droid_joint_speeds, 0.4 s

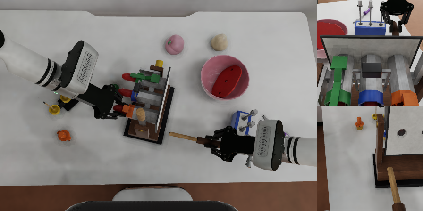R joints -2 85 -115 -88 97 56 273, 236 -157 106, 17 69 -70, 97 -23 2, 17. L joints -45 -91 119 51 -105 -76 96, 317 82 147, -16 -65 -75, -97 23 0, 21. Camera 149 3 782, 27 -3 -96, -1 -100 3

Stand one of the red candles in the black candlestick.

[-0.33, 0.33, -0.12, 0.38, 0.01, -0.10, -0.69, 1.00, 0.00, 0.00, -0.01, 0.00, -0.01, 0.00, 0.01, 1.00]
